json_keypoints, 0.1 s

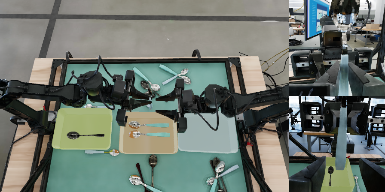R 1 -52 300, 1 100 0, 100 -1 0, 40. L 0 -15 343, -15 -99 1, -99 15 1, 9. Camera -290 -16 1016, 42 2 -91, 0 -100 -2
{"right": {"points": [-0.8, -171.6, 300.1, -29.5, -51.3, 299.7, 30.5, -51.9, 299.8]}, "left": {"points": [18.3, 103.7, 342.1, -14.3, -12.7, 343.3, 14.7, -17.2, 343.0]}}

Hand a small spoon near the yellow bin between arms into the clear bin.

{"right": {"points": [-1.1, -166.4, 302.2, -28.2, -46.0, 301.7, 29.2, -46.8, 301.8]}, "left": {"points": [18.3, 103.6, 342.2, -9.7, -13.5, 343.3, 10.1, -16.5, 343.2]}}
